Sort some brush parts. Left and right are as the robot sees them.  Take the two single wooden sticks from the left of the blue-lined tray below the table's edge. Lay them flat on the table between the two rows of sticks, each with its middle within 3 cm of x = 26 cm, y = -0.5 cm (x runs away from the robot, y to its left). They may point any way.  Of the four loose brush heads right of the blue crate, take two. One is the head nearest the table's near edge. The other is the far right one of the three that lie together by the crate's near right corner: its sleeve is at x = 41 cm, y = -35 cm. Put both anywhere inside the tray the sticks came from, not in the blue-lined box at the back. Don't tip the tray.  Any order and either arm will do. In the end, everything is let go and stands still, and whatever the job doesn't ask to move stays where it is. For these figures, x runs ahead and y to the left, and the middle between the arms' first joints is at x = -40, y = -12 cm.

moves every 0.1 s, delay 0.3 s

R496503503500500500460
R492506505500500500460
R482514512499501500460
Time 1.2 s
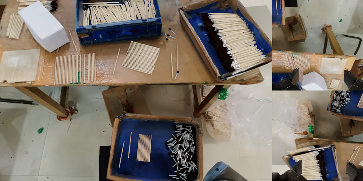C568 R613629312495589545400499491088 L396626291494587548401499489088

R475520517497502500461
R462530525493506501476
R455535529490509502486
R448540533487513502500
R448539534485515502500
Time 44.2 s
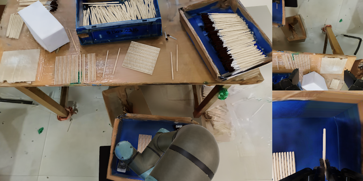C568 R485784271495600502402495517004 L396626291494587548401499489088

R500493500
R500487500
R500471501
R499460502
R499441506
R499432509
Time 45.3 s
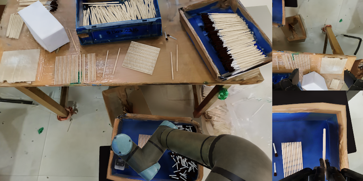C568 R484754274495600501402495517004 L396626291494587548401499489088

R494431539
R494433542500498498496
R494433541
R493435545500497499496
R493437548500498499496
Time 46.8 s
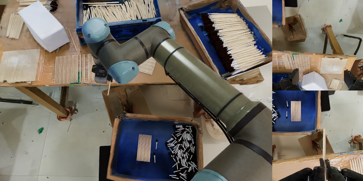C568 R473686344500600501401500511004 L396626291494587548401499489088

R495520534
R497523526
R498525513
R499522507
R500516501
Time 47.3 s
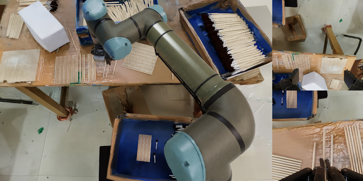C568 R469692366500600501401500511004 L396626291494587548401499489088

R501511500
R501506500499500500514
R500503500499500500508
R500502500500500500507
hold
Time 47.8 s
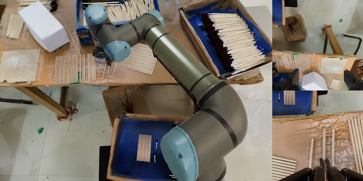C568 R469700368500600501401500511004 L396626291494587548401499489088

hold
hold
hold
hold
hold
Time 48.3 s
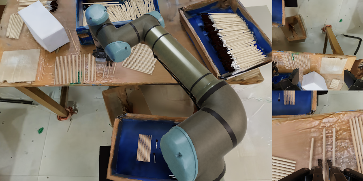C568 R469700368500600501401500511012 L396626291494587548401499489088

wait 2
R500495500
R500490500
R502476498500500500540
R504465497500500500540
R510457492500500500540
R515457489500500500540
R519464486500500500540
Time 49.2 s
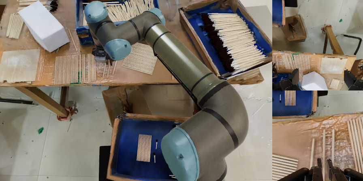C568 R470693367500600500401500511026 L396626291494587548401499489088

R519472485500500500536
R517481487500500500524
R515484489500500500512
R510490493
R507494495
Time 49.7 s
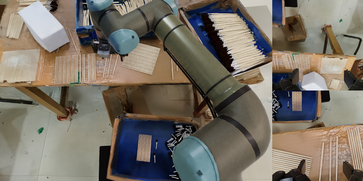C568 R476679362500600500401500511082 L396626291494587548401499489088

R503498498
R502499500
hold
hold
hold
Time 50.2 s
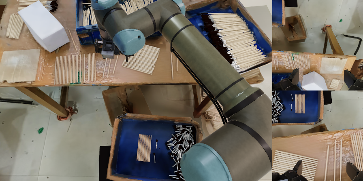C568 R480675359500600500401500511087 L396626291494587548401499489088

hold
hold
hold
hold
hold
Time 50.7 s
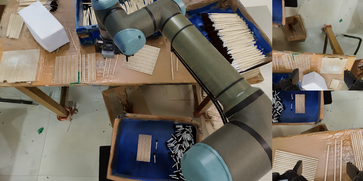C568 R480675359500600500401500511087 L396626291494587548401499489088

hold
hold
hold
hold
hold
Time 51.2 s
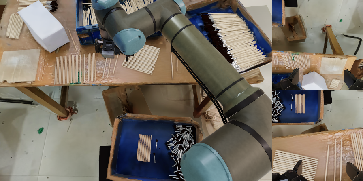C568 R480675359500600500401500511087 L396626291494587548401499489088

hold
hold
hold
hold
hold
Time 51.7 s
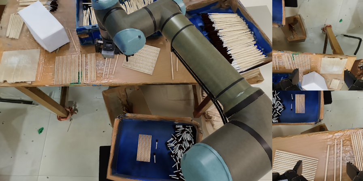C568 R480675359500600500401500511087 L396626291494587548401499489088

done
